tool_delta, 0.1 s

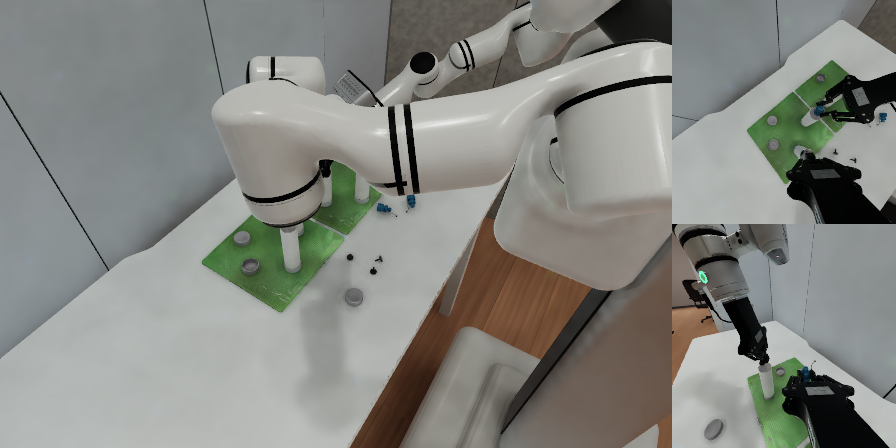R -85 588 674, -79 47 -41, -46 0 89, 19. L -93 591 574, -8 97 24, 95 0 31, 3. Camera 747, 0 73 68, 100 0 0

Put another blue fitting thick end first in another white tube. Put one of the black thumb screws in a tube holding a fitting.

R499501501500500501489 L502501502500500500497
